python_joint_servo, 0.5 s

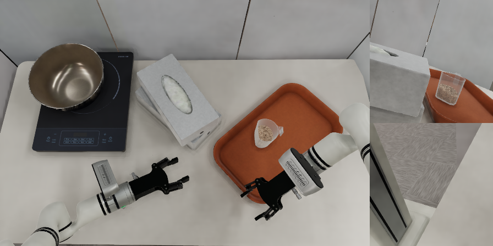R joints 48 99 -109 -17 -88 -97 51, 238 -156 83, -42 61 -68, 87 47 -11, 60. L joints -21 -115 133 15 10 72 -45, 327 41 77, 44 -88 -18, -84 -47 27, 60. Camera 158 -1 858, 37 3 -93, 1 -100 -3
right.servo_j([0.833, 1.722, -1.895, -0.304, -1.534, -1.700, 0.887])
right.gripper.move(0.060)
left.servo_j([-0.370, -2.006, 2.327, 0.270, 0.176, 1.262, -0.789])
left.gripper.move(0.060)

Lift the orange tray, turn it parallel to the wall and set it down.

left.servo_j([-0.384, -1.976, 2.661, 0.296, -0.172, 1.219, -0.850])
